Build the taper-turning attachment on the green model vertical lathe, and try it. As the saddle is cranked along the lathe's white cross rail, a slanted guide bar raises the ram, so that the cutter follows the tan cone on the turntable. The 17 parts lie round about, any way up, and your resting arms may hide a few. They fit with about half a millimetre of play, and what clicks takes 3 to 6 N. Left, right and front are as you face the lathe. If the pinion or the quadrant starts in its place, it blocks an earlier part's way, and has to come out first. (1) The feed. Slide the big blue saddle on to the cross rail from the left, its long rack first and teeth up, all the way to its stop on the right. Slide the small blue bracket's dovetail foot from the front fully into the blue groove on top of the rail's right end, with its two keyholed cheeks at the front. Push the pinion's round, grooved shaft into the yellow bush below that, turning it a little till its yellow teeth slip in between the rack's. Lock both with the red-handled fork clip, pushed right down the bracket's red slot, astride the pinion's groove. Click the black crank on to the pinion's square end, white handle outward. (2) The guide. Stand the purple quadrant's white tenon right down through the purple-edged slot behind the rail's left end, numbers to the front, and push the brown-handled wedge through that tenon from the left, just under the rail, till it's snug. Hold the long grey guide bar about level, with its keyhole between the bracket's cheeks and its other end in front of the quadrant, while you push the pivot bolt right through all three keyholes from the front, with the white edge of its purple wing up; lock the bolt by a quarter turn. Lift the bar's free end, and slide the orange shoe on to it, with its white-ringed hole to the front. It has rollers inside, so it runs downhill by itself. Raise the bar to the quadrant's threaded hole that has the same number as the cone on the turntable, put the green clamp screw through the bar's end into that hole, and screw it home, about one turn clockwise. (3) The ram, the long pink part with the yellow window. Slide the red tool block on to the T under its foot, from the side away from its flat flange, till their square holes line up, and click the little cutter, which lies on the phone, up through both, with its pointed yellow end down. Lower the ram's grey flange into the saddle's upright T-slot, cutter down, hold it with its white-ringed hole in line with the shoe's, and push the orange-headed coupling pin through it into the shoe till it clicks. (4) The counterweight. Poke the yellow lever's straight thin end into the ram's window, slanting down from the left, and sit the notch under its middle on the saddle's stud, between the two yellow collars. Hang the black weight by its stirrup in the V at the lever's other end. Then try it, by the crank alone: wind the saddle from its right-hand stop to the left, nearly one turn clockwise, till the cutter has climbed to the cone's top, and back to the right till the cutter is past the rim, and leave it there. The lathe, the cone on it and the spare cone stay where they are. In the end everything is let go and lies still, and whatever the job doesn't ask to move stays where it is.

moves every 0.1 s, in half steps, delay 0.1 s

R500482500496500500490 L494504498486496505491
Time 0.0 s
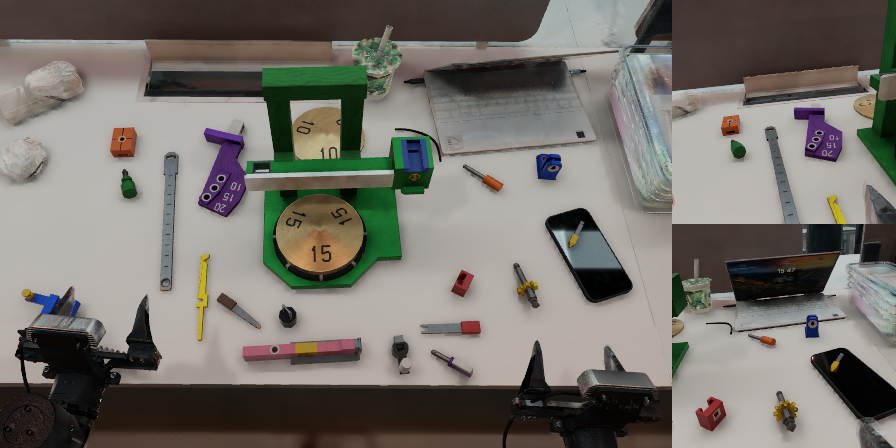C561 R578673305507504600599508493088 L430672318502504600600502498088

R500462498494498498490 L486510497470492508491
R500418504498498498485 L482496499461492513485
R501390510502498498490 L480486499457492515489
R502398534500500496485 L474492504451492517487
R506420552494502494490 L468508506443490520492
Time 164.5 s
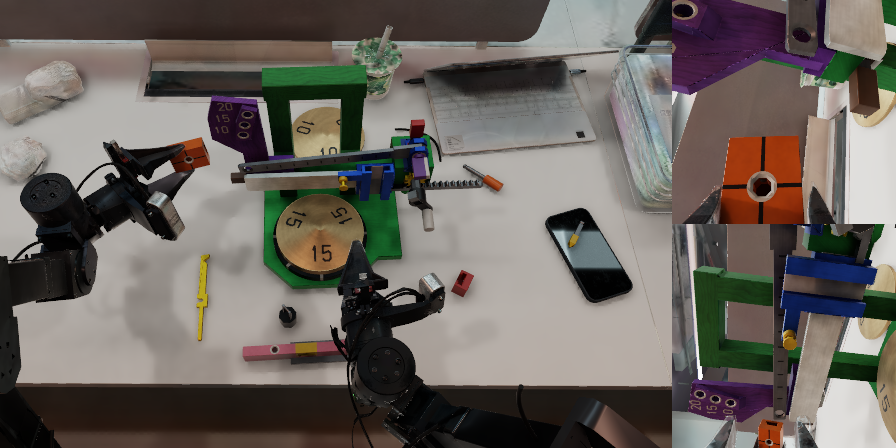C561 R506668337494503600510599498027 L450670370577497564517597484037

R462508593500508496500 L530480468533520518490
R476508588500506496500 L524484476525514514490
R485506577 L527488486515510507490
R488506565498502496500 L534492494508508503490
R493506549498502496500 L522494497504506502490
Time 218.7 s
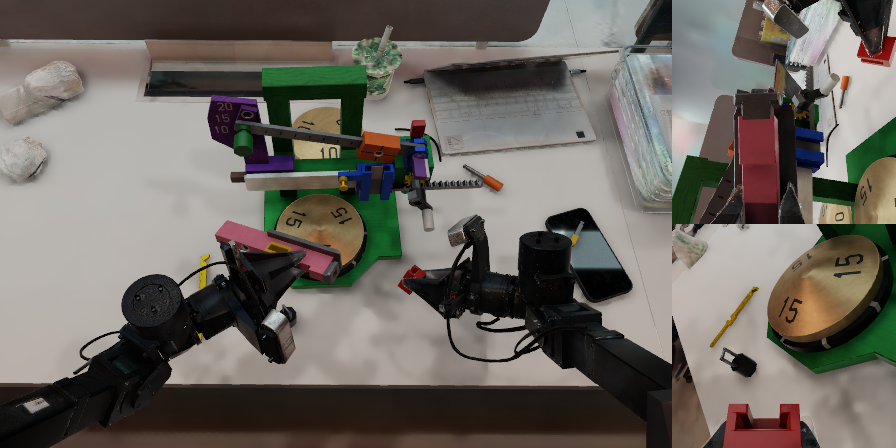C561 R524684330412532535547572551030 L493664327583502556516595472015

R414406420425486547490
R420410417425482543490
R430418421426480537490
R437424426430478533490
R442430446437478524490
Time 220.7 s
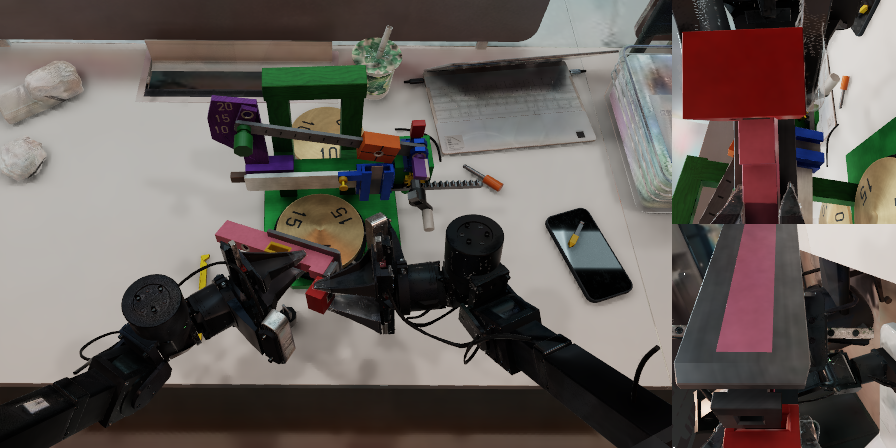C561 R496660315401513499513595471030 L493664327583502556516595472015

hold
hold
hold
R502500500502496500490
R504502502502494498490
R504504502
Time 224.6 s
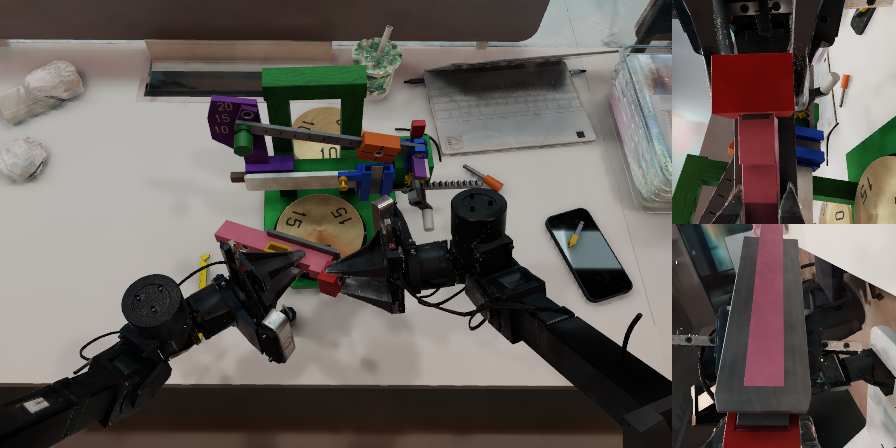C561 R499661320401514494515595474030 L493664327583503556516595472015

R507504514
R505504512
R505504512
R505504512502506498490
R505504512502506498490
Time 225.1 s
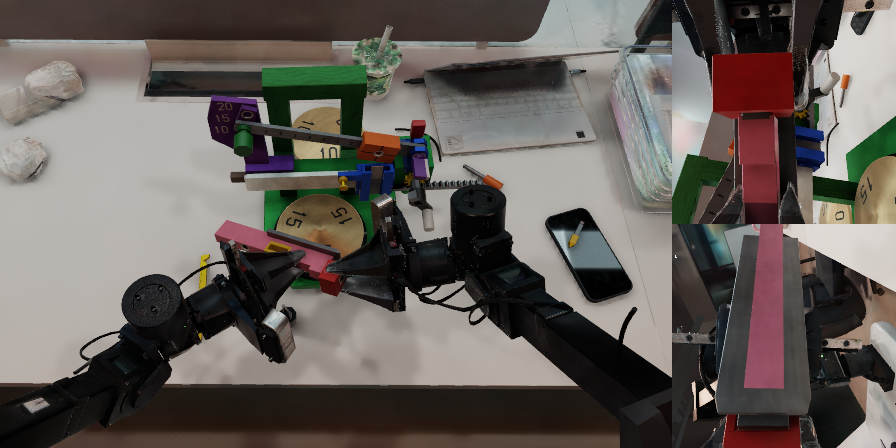C561 R499661321401514493515595474030 L493664327583503556516595472015

R505504512500506498490
R505502510
R503502510
R500500500500500500490
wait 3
R498500498500502498490
R496500496502506498490
R496500498
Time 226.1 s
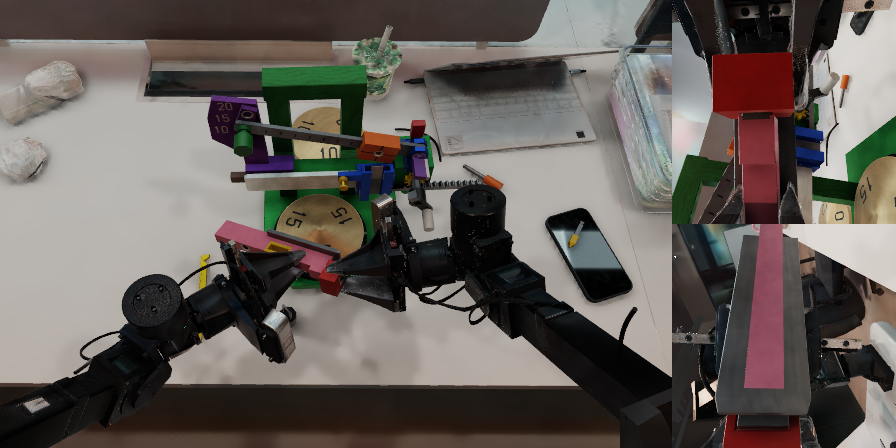C561 R499661321401515494516595474030 L493664327583503556516595472015

R496498498
R496500498
hold
R496500498
R496498498
hold
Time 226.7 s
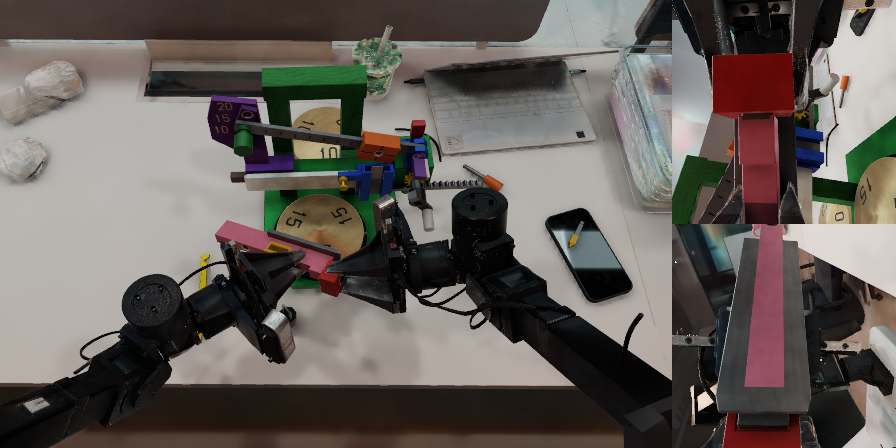C561 R499661321401515495516595474030 L493664327583503556516595472015

hold
hold
hold
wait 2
R500500498502498498490
R500502500506500498490
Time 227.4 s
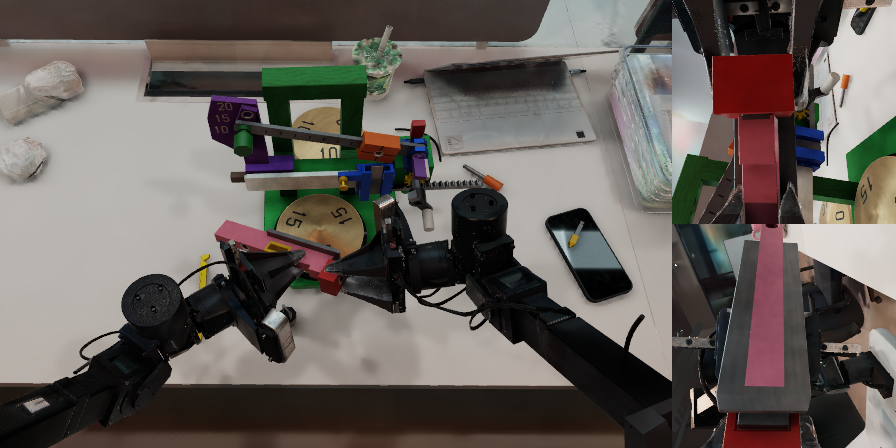C561 R499661321401516496516595474030 L493664327583503556516595472015

R500502502502502498490
R500500502498506500490
R500500502494502502490
R500500502492496505490
R502500500496492502490
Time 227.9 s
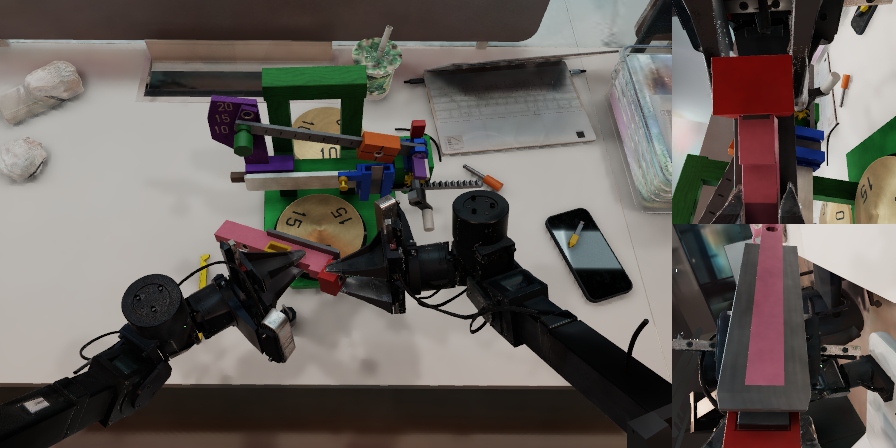C561 R499661321401515497515595474030 L493664327583503556516595472015

R502500500502490500490
R502502500504496498490
R500502500506500498490
R502502504502500500490
R507502510498500502490
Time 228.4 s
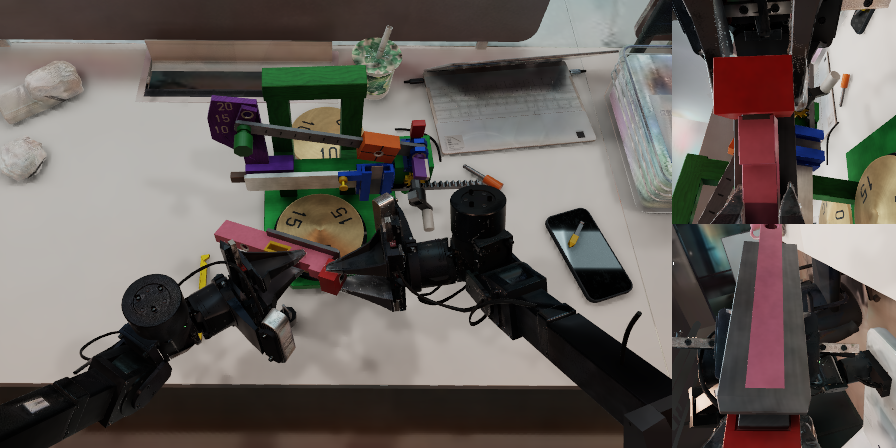C561 R499661321401516495517595475030 L493664327583503556516595472015

R505500508
R505500508
R505500508
R505502508
R505502508
R505502508
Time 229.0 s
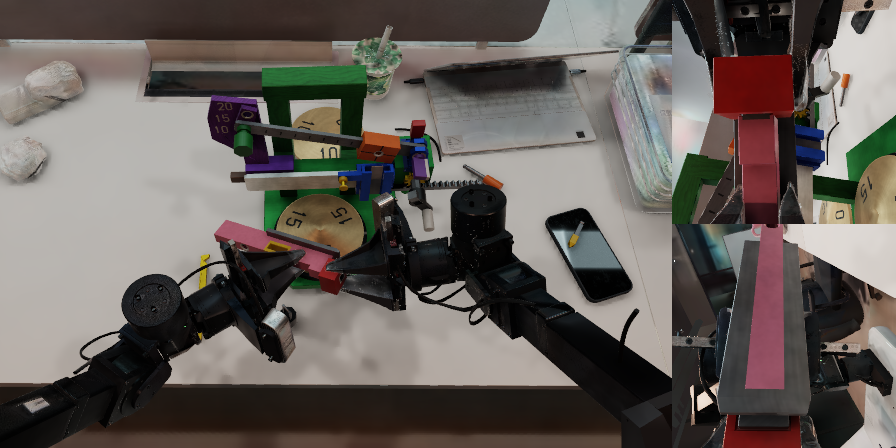C561 R499661321401515494516596475030 L493664327583503556516595472015

R505502508
R504500506
R504500506
R502500506
R502500504
hold
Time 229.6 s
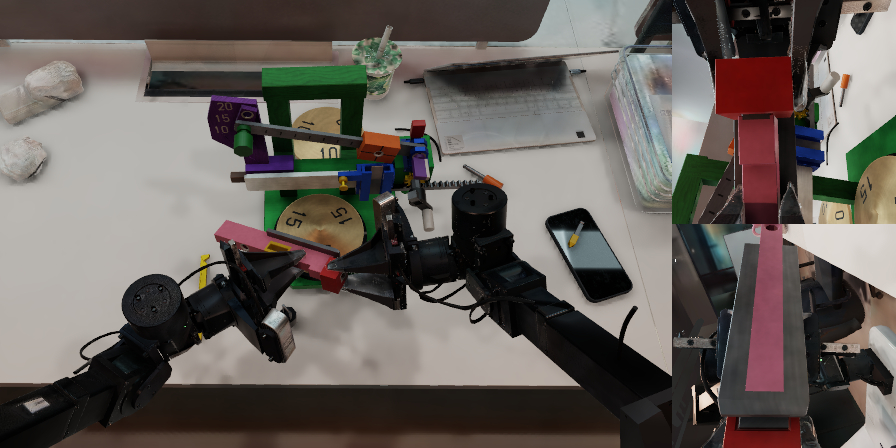C561 R500661322401515494516595474030 L493664327583503556516595472015

hold
hold
R500500502500500498514
R500500502500500498509
R500500496
R493496478500490504500 L493502511500494500490
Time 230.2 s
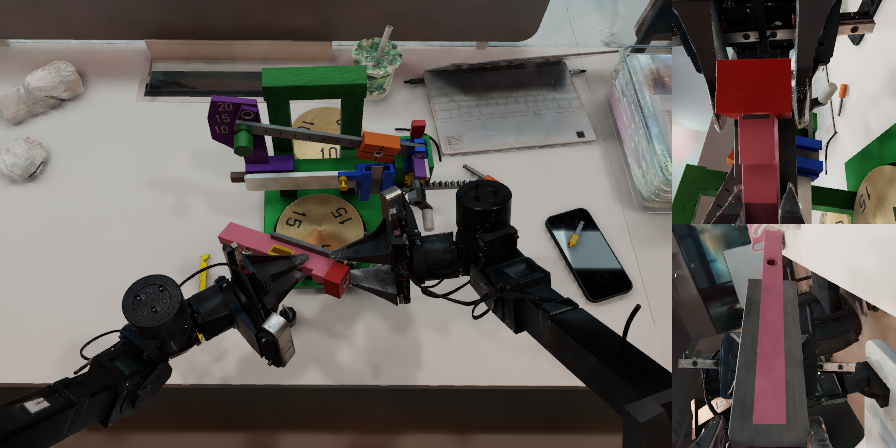C561 R501662325401517500516595474038 L494664325585502552515595472015

R493496478498490504500 L491502513500492500490
R495496484498492502500 L491502513500492500490
R497498488 L493504511500494502490
R500498494 L494504506
R500498498 L498502502
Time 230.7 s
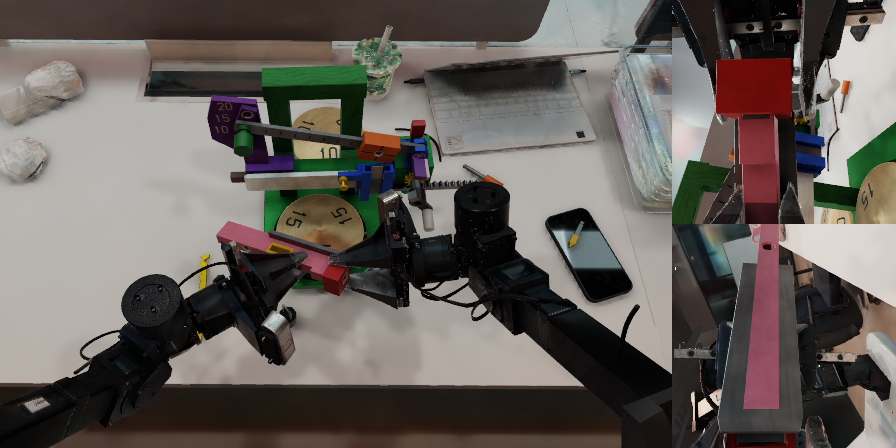C561 R501662323401516496516595474038 L494664326584502554516595472015

hold
hold
hold
hold
hold
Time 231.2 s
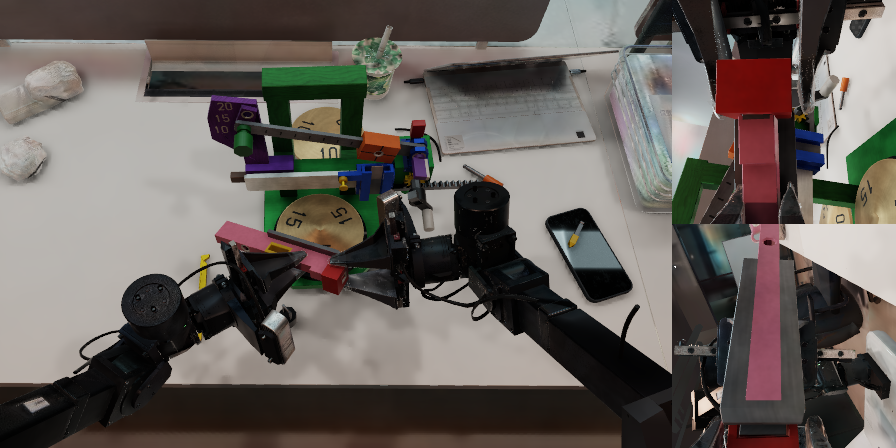C561 R501662323401516496516595474038 L493664326584503555515595472015

hold
R522504503502502498500
R544510505502504494500
R558514528511516487494
R562518550523526480494
R561530570534540468490
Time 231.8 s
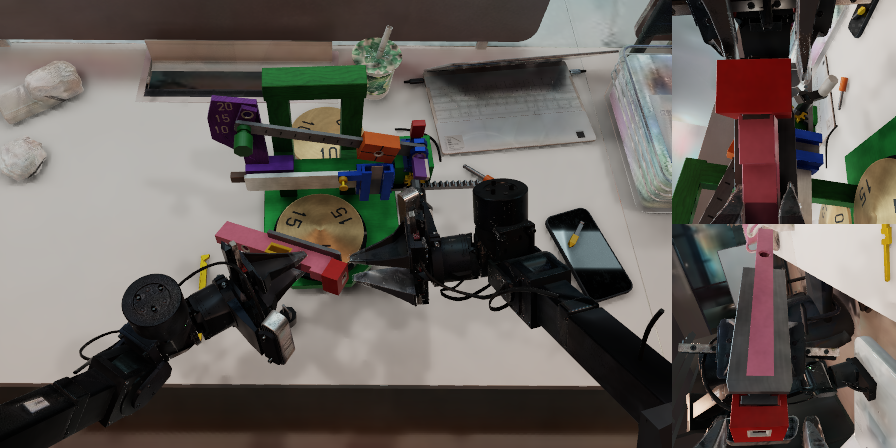C561 R510663327403522505520596479033 L493664326584503555515595472015

R562542582537548457493
R570542587539552451500
R580540587539552447500
R596538582536552445500
R605542577534550444500
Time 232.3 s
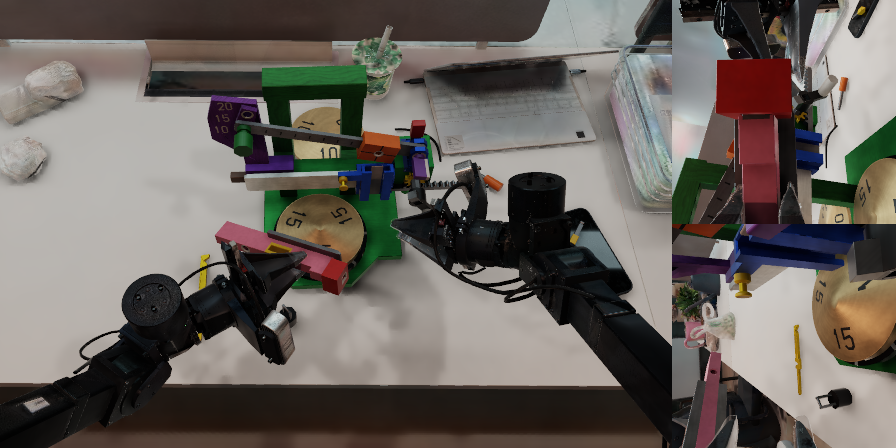C561 R528671346427547550551586495026 L493664326584503555515595472015

R617548570530550442500
R625548566528550440500
R630552553524550440500
R633554543522548440500
R634562525514546441500
